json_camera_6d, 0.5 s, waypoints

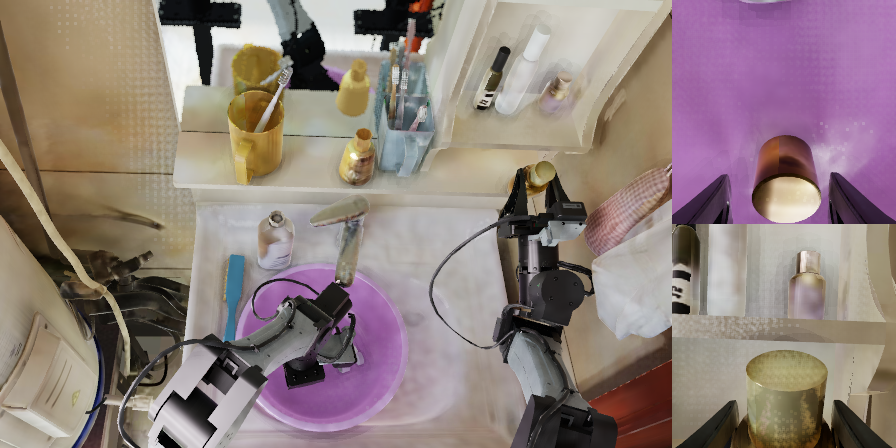R 301 -68 889, 1 -99 11, 100 1 4, 47. L -70 275 1118, -10 51 85, 25 84 -48, 48. Camera 1058, 9 -50 -86
{"right": {"position": [0.301, -0.068, 0.889], "rotation": [0.046, -0.110, -0.993, 0.999, 0.014, 0.044], "gripper": 0.047}, "left": {"position": [-0.070, 0.275, 1.118], "rotation": [0.963, -0.167, 0.211, 0.251, 0.843, -0.476], "gripper": 0.048}}

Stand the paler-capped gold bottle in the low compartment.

{"right": {"position": [0.298, -0.094, 0.908], "rotation": [0.042, -0.260, -0.965, 0.999, 0.005, 0.042], "gripper": 0.034}, "left": {"position": [-0.070, 0.283, 1.126], "rotation": [0.964, -0.157, 0.216, 0.245, 0.843, -0.479], "gripper": 0.048}}
